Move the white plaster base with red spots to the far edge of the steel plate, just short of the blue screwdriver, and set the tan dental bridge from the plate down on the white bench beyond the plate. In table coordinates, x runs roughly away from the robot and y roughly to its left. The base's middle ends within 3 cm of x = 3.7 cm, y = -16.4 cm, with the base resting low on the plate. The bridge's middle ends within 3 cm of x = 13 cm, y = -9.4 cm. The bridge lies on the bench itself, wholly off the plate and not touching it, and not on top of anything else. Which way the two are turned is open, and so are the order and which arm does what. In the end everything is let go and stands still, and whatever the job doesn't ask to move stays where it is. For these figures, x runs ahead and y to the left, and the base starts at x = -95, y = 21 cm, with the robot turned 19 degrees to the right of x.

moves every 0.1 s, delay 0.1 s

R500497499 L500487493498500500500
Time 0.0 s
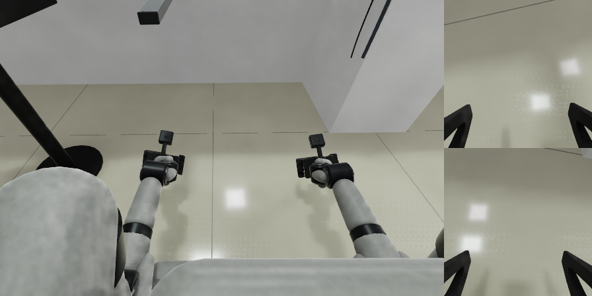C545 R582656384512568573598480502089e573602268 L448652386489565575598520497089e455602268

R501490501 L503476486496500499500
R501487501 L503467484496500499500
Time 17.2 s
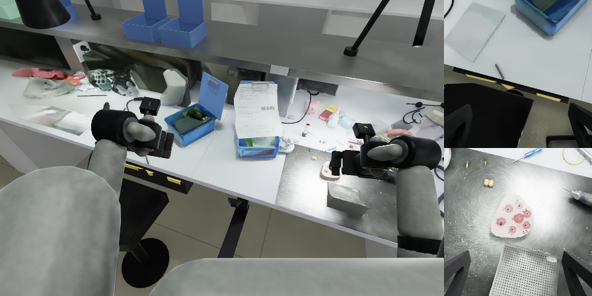C545 R591627355507585553599499489089e578604257 L448611363490579561598518493089e442598265

B520501509
B520501509
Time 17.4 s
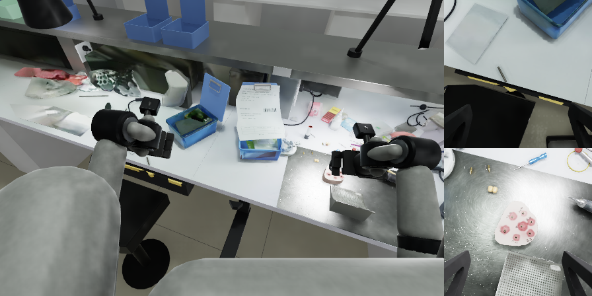C545 R591627355507585553599499489089e578604257 L448611363490579561598518493089e442598265

B519500509
B514500507
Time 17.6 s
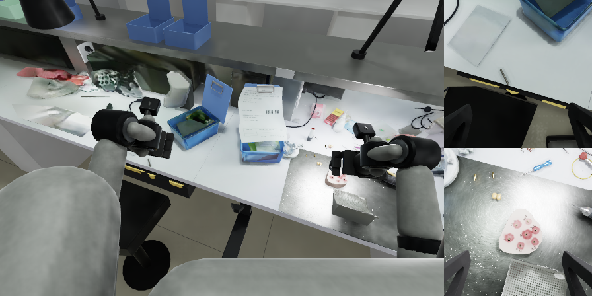C545 R591627355507585553599499489089e578604257 L448611363490579561598518493089e442598265

B509500504
hold
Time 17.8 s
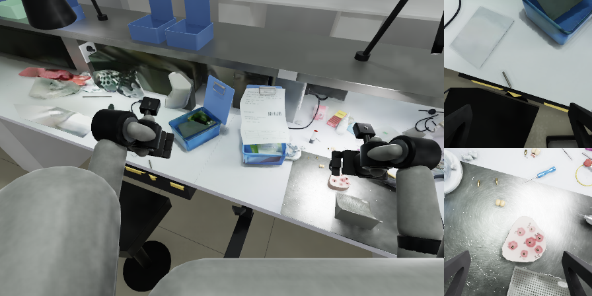C545 R591627355507585553599499489089e578604257 L448611363490579561598518493089e442598265

hold
hold
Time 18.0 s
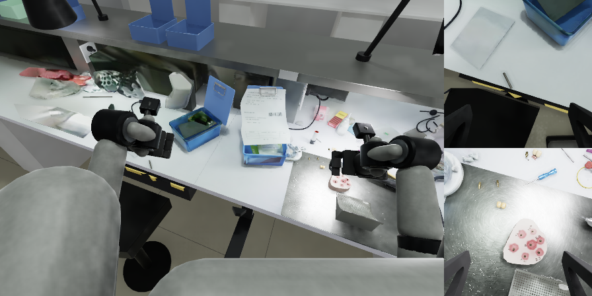C545 R591627355507585553599499489089e578604257 L448611363490579561598518493089e442598265

hold
R501503500498494500500
R502506501496487500500
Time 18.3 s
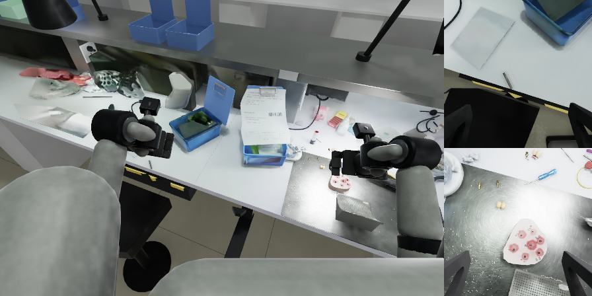C545 R590627355506585553600499490089e580603257 L448611363490579561598518493089e442598265

R507511501495484499500
R510512502495484498500
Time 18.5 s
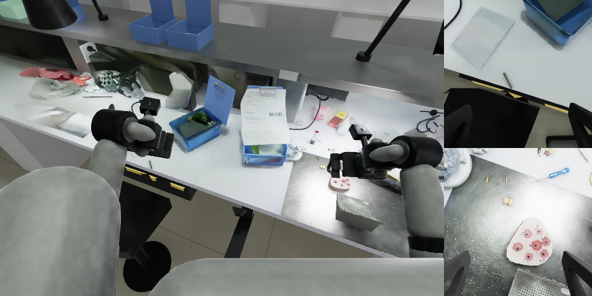C545 R590629355500586551600500500089e586600256 L448611363490579561598518493089e442598265

R508514502495485498500
R509513501496487498500
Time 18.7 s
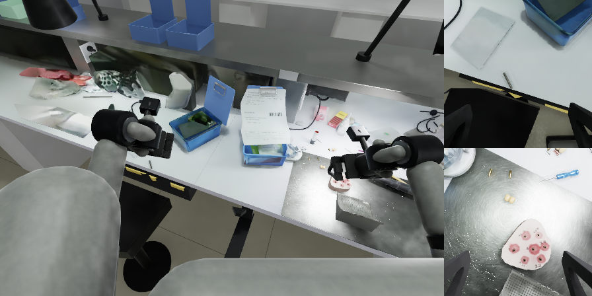C545 R591632355495588548599500511089e594595256 L448611363490579561598518493089e442598265

R508510502497490499500
R507508501497491499500
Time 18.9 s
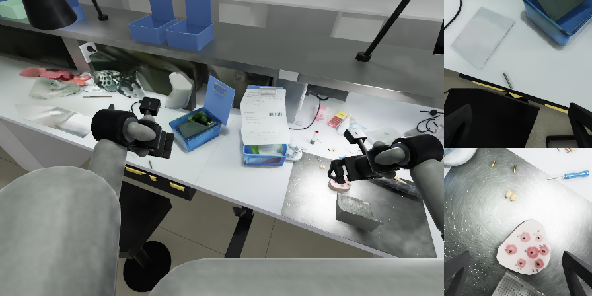C545 R592635356491589545598500520089e600590256 L448611363490579561598518493089e442598265

R505506501498491499500
R505505501498492498500e518475505
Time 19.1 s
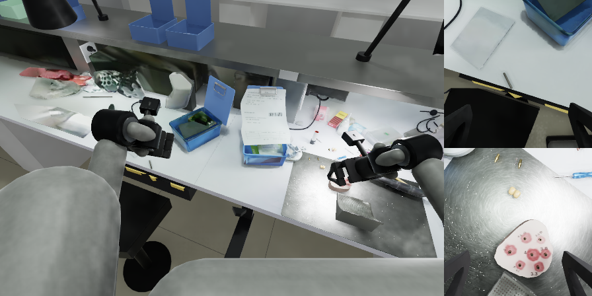C545 R592637356487590542596501526089e604586257 L448611363490579561598518493089e442598265

R506505501498493498500e515477506
R505503501498495499500
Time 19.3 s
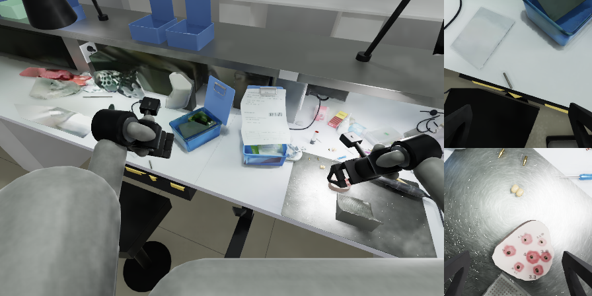C545 R592639356486590540595501532089e607582257 L448611363490579561598518493089e442598265

R505503502499496499500
R504503501
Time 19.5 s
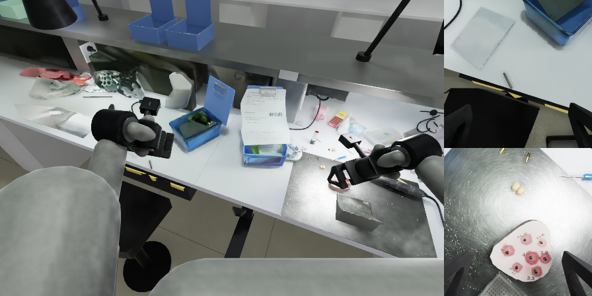C545 R592640356485591539594501535089e609580258 L448611363490579561598518493089e442598265

R504501500
R504499501
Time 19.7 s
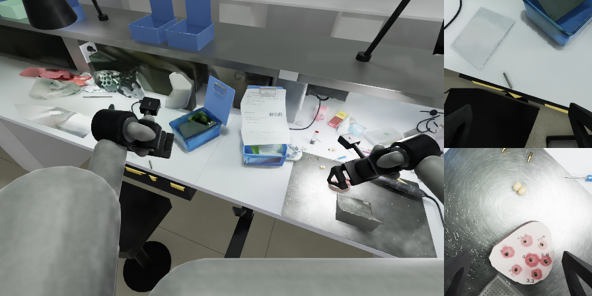C545 R592640356484591538593501536089e609579259 L448611363490579561598518493089e442598265

R503499501
R503499501
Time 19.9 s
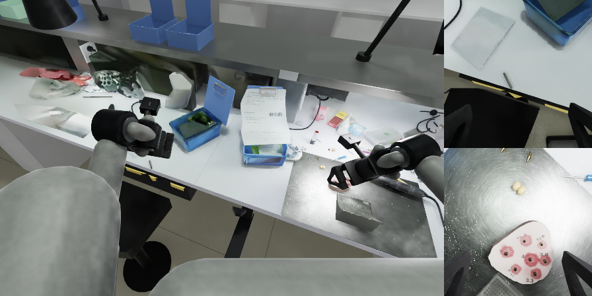C545 R592640356484591538593501536089e609579259 L448611363490579561598518493089e442598265

R502499501
hold
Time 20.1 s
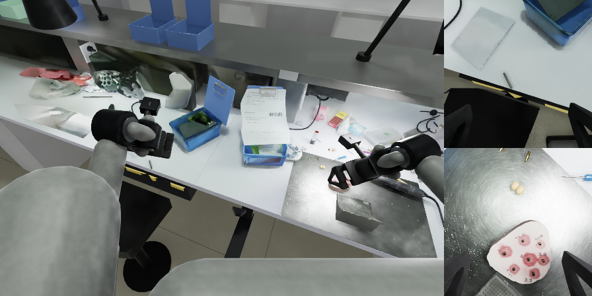C545 R593640356484591538593501536089e609579259 L448611363490579561598518493089e442598265

hold
hold
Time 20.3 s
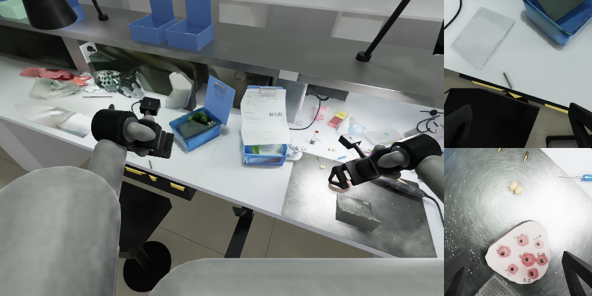C545 R593640356485591539593500536089e609579259 L448611363490579561598518493089e442598265

hold
R501504499
R502510498
R502513498
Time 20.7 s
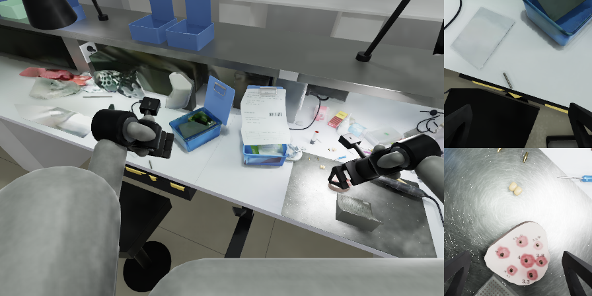C545 R593641356485591539593500536089e609579259 L448611363490579561598518493089e442598265

R500513498
R499510499
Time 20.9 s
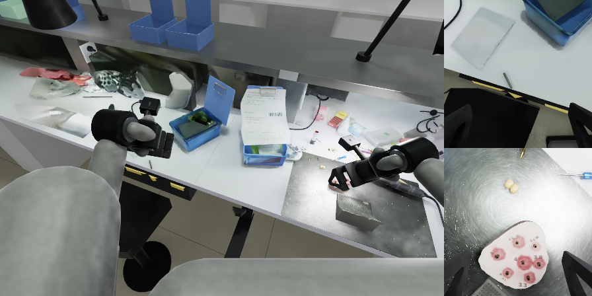C545 R594643356485591539593499536089e609579259 L448611363490579561598518493089e442598265

R499506499
R498504499
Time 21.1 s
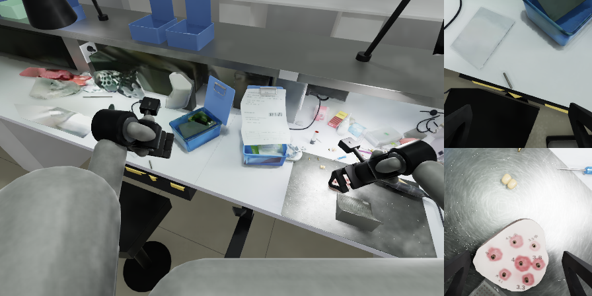C545 R595645356486591539593499536089e609579259 L448611363490579561598518493089e442598265

R498502500
R498502499500500500494
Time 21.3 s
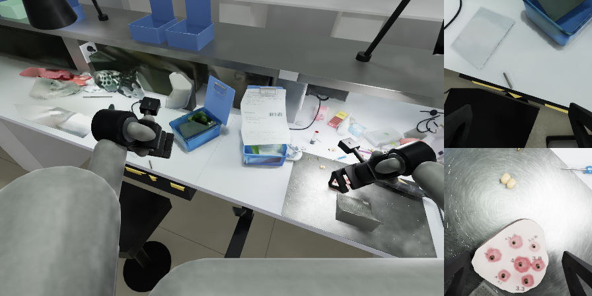C545 R595645356486591539593499536089e609579259 L448611363490579561598518493089e442598265

R497501499500500500494
R497500500500500501488
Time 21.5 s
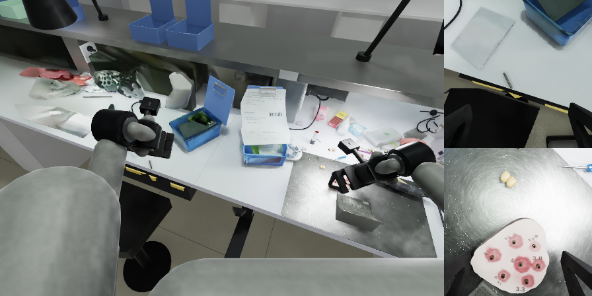C545 R595646356486591539593499536085e609579259 L448611363490579561598518493089e442598265

R497501500500500501488
R498500500500500500488
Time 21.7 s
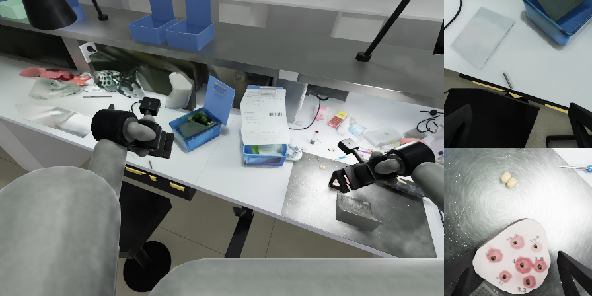C545 R595646356486591539593499536076e609579259 L448611363490579561598518493089e442598265

R499500499500500500488
R499500499500500500488
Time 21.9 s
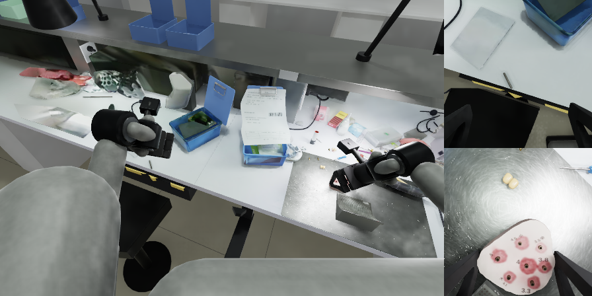C545 R594646356486591539593499537071e609579259 L448611363490579561598518493089e442598265

R500500499499500500494
R500500499499500500494
